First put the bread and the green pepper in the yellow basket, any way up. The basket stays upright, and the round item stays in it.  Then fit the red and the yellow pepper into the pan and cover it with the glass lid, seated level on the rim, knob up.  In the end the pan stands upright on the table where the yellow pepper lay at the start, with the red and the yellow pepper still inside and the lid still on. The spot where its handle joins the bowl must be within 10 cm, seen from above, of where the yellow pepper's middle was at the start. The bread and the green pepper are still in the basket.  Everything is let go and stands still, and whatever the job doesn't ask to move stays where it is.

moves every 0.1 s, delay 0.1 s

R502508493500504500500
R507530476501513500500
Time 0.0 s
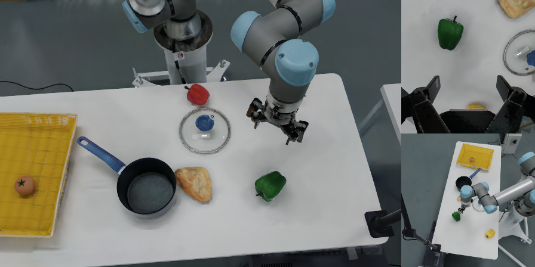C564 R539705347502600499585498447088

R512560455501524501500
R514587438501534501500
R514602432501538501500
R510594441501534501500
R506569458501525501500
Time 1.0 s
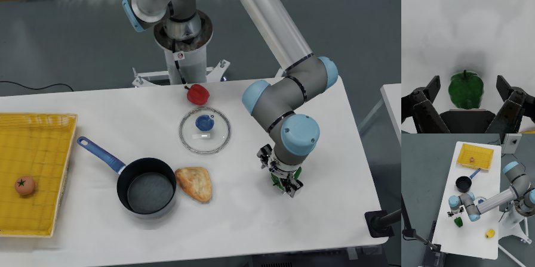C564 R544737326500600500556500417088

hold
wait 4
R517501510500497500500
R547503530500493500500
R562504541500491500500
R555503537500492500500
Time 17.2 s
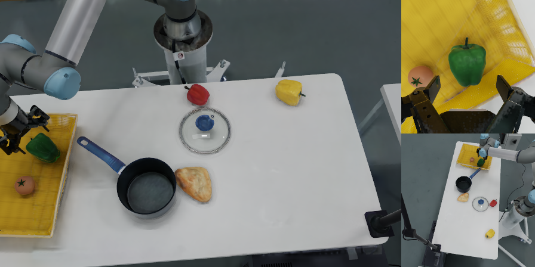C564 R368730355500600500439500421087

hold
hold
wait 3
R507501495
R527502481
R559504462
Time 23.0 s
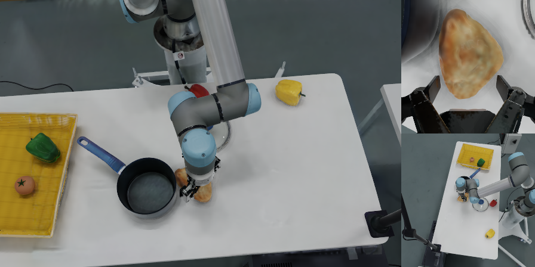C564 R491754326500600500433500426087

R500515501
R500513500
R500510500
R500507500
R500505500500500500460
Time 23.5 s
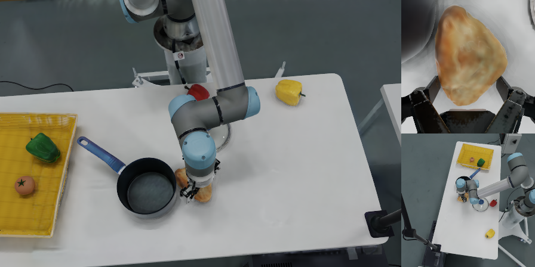C564 R491757326500600500433500426087

R500503501500500500460
R500502501500500500460
hold
R500500500500500500460
R500500500500500500460
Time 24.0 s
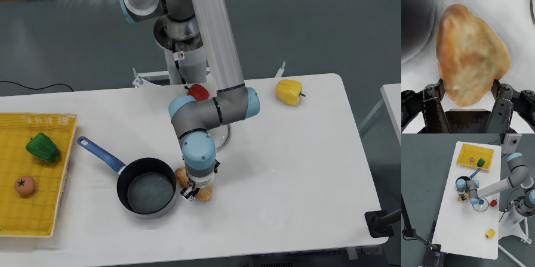C564 R491757326500600500433500426068

R500499500500500500460
R500499500500500500460
R502494501
R504489501
R504484502
R505479501
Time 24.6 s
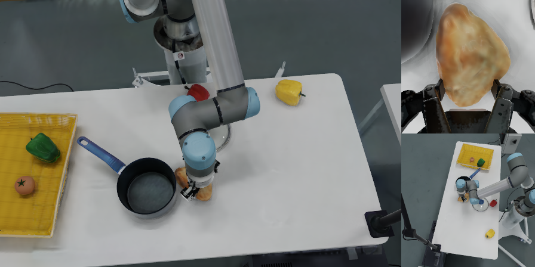C564 R492757327500600500433500426068

R504476500
R503475499
R502474499
R501474499
R501474499
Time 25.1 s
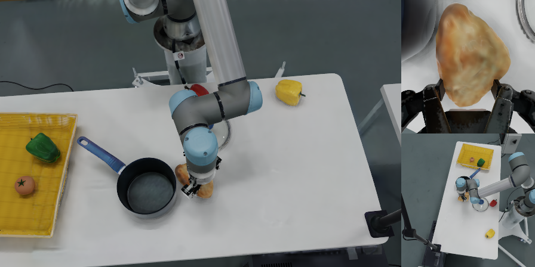C564 R492751327500600500433500426068

R501474499
R501474498
R501474498
R501473498
R501473499
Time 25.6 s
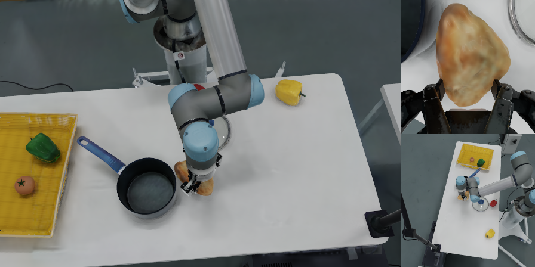C564 R492745327500600500433500426068

R501473499
R501474499
R501474499
R500474499
R500479499
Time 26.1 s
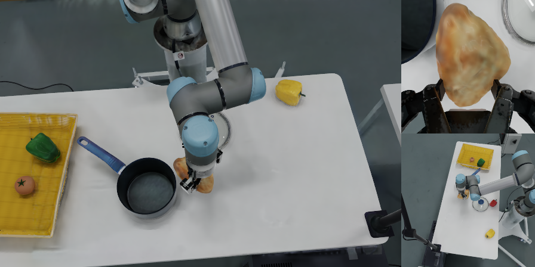C564 R492737327500600500433500426068

R500484499
R500490499
R500493499
R501495499
R501498499
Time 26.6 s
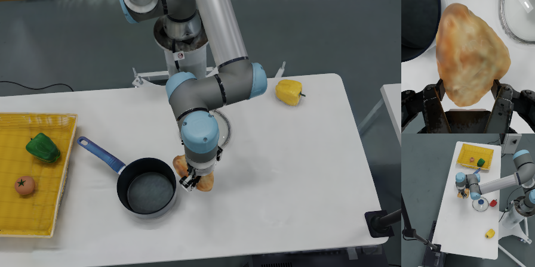C564 R492734327500600500433500426068

R500499500
R500501500
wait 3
R500502500
hold
hold
R491501497
R466501487501503500490
R426500475501508500490
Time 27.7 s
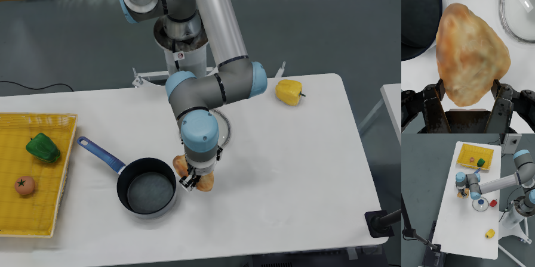C564 R491733326500600500433500426068

R378499465500513500490
R391499470500512500490
R353500470500515500490
R386500480500512500490
R345501485500515500490
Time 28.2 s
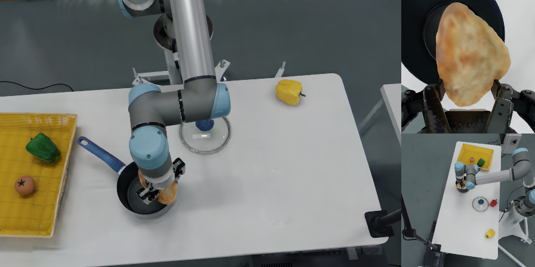C564 R463733317500600500425500434068

R378501492500512500490
R334502502500516500490
R370501505500512500490
R330503520500516500490
R369502519500512500490
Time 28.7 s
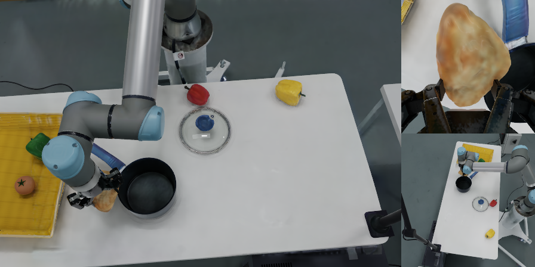C564 R416734314500600500416500446068

R336504537500516500490
R375503532500512500490
R352505548500514500490
R388504540500511500490
R376505552500512500490
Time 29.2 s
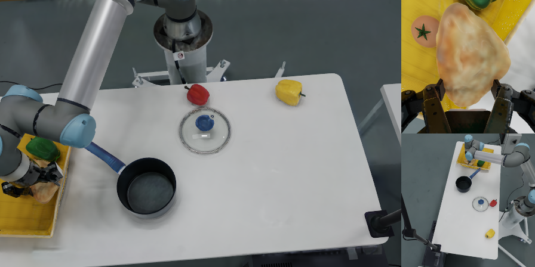C564 R373735322500600500409500459068

R408503541500509500490
R407504547500509500490
R424503541500508500490
R444502531501506500490
R464501521501504500490
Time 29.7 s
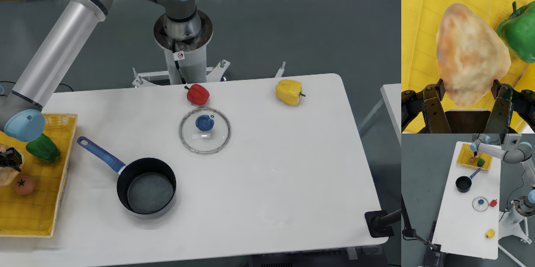C564 R347736333500600500406500467068

R480501512
R490500506
R495500503
R498500501
hold
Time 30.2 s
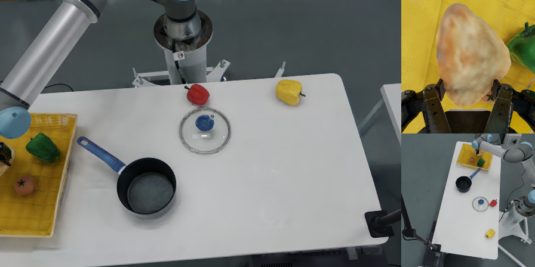C564 R341736337500600500405501469068

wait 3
R501505500
R501510500
R500515500
R500519500
R500521500
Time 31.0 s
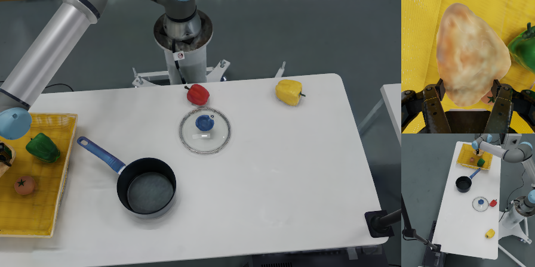C564 R340738337500600501405500469068

R500522500
R501523500
R501523500
R501523500
R501523500
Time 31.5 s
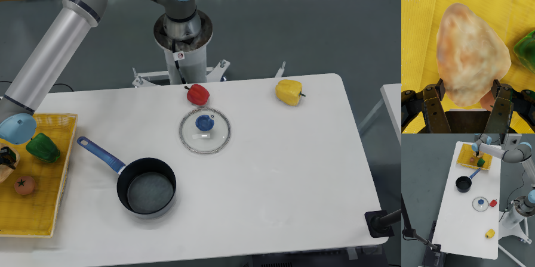C564 R340744337500600501405500469068

R500520500
R500518500
R500516500
R500515500
R501513500
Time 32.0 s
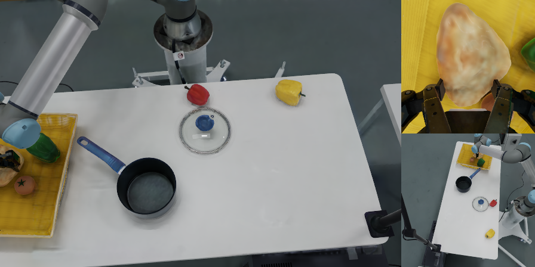C564 R340750337500600501405500469067

R501511500
R501507500
R501505500
R500503500500500500520
R500502500500500500520
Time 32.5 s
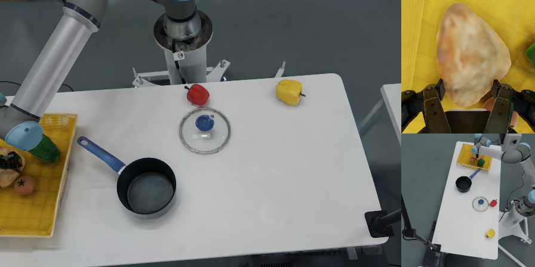C564 R340753337500600501405500469067

R500501500500500500520
R500501500500500500520
R500495501500500500519
R500490501
R500485501
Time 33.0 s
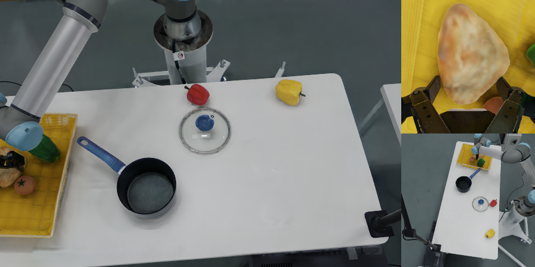C564 R340753337500600501405501469087

R500480500
R500475499
R500473499
R500473499
R500473499
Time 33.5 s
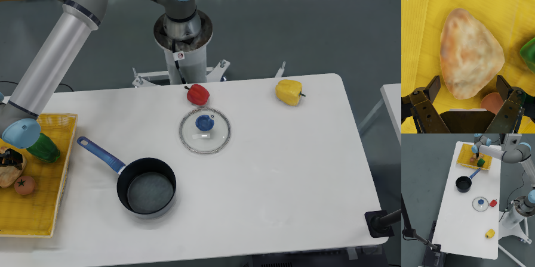C564 R340749337501600501405501469087

R500473499
R500473499
R500478499
R500483499
R500488499
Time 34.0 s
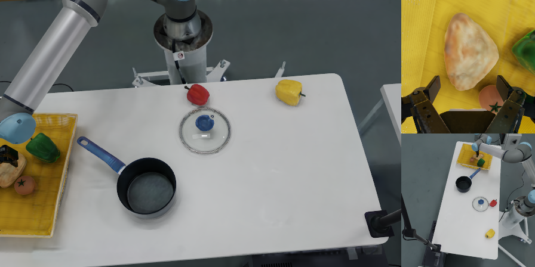C564 R340742337501600501405501469087

R500491499
R500494499
R500496499
hold
hold
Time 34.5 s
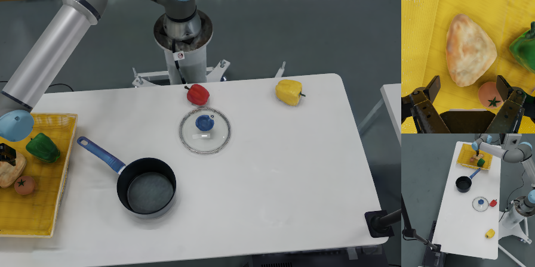C564 R340740337500600501405501469087

hold
R500502500
R499502500
R499502500
R500502500
R500502501
R500502501
R500502501
R504501499
R517498495500498500500
R537494488500496500500
R563487481500493500500
R589479475499490500500
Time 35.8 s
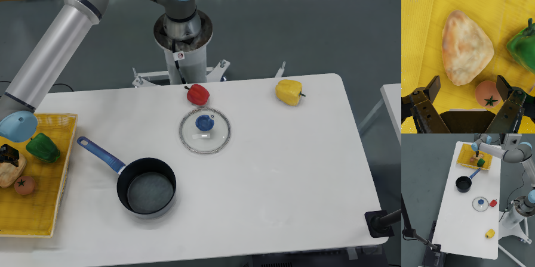C564 R344740336501600501405501468087

R615475474499487500500
R596479480499489500500
R614478485499487500500
R630477493499485500500
R607482496500488500500
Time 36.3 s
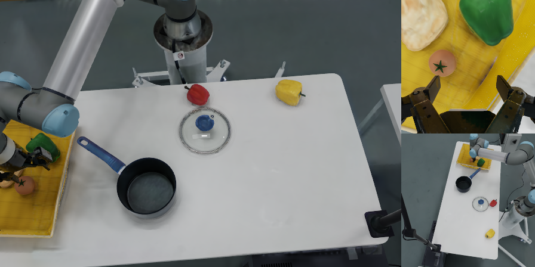C564 R377734330500600500410501456087

R627481505500486500500
R642482517500484500500
R616485517499487500500
R631487531499484500500
R639490547499482500500
